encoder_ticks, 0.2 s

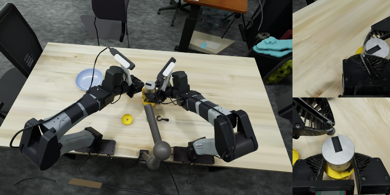R joints 25 77 37 2 -32 -22, 295 0 130, 39 76 -52, 89 -45 0, 56. L joints -28 59 38 -9 12 6, 299 45 186, 65 -57 -50, -66 -75 1, 6. Camera -170 -8 846, 50 3 -87, 9 -100 2
2330,2923,2471,2068,1686,1796,56,1727,2725,2475,1951,2184,2119,6

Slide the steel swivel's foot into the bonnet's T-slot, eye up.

2330,2923,2471,2068,1686,1796,15,1724,2734,2488,1956,2181,2111,0
